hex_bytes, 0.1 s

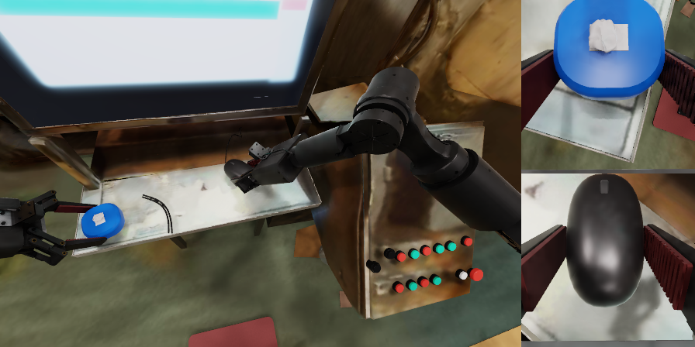R 4 492 282, -42 85 31, 59 0 81, 58. L -307 493 137, 48 83 29, 52 0 -86, 73. Camera 544, 8 86 50, 100 -10 0

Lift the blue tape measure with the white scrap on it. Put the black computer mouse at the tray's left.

8237F77DC8348027A67AF7E37ED7AF77B8058CC51A
